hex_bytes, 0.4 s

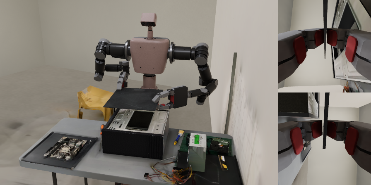R -150 684 1907, -9 3 -100, 0 -100 -3, 8. L 93 686 1681, -90 4 -44, 3 100 1, 8. Camera 912, 0 34 94, 100 0 0

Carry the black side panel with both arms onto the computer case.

8E87FE8C6807858811EEB6F481176480B7A8807EE0
